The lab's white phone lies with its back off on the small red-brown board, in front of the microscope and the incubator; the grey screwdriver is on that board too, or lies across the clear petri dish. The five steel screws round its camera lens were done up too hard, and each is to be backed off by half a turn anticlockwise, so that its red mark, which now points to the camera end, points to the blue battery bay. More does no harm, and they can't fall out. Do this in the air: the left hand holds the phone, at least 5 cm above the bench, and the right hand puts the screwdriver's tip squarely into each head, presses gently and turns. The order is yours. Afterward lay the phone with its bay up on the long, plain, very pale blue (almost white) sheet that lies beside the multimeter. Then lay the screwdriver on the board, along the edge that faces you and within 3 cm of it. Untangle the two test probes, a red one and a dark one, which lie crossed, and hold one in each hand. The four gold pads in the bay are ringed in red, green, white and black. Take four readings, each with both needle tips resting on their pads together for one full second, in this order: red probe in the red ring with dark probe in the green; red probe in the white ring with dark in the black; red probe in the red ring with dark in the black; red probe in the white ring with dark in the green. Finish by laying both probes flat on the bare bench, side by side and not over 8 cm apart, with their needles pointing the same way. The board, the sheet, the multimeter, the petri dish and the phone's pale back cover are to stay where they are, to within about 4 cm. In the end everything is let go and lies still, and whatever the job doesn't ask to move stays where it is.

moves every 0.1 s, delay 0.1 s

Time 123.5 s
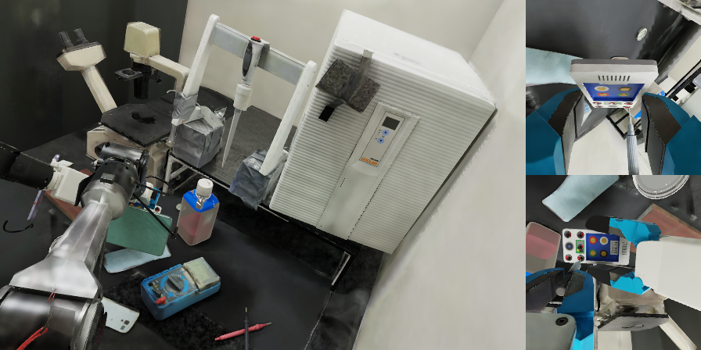C534 R470655419500579561402486517011 L466675428571558540510436576060

R501495504501555549491 L499503501
R502494506501555549491 L499502500
R502493506502555549491
R502493506502555549491
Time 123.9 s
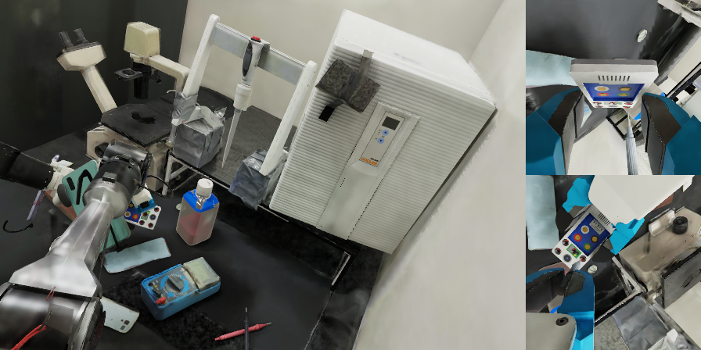C534 R471655419497579562450445567011 L466676429570559540510436576060

R501494505501554547491
R501496504501553546491
R501499504500537532491
R501501505500521518491
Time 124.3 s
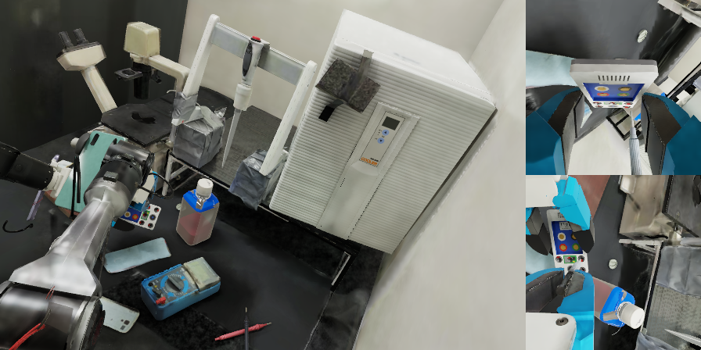C534 R471655420496577564527439575011 L466676429570559540510436576060

R502501504500507506491
R502499504501503501491
R503497504
R502496504
